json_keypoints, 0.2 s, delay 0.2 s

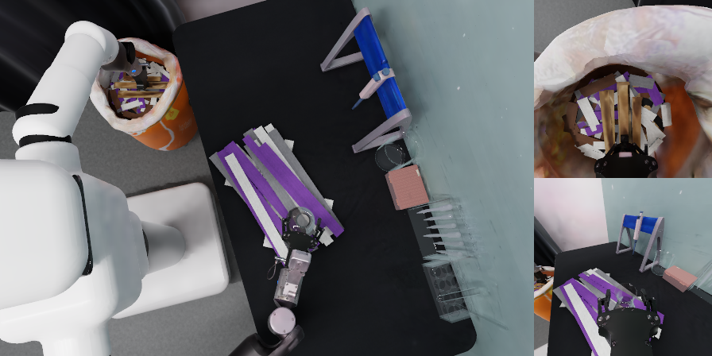R 453 -39 155, 47 85 -25, 87 -49 0, 69. L 50 607 -216, 0 0 -100, 26 96 0, 0. Camera 347 -67 1154, 4 16 -99, 97 -24 0
{"right": {"points": [397.0, -140.1, 184.9, 414.7, -17.0, 154.7, 492.3, -60.2, 154.4]}, "left": {"points": [49.8, 606.4, -96.0, 52.8, 616.2, -216.0, 47.5, 596.9, -216.0]}}

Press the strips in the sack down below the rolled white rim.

{"right": {"points": [383.4, -164.1, 192.0, 400.8, -41.0, 161.6, 478.8, -84.3, 161.4]}, "left": {"points": [49.7, 606.6, -35.2, 52.5, 616.6, -155.1, 47.2, 597.3, -155.2]}}
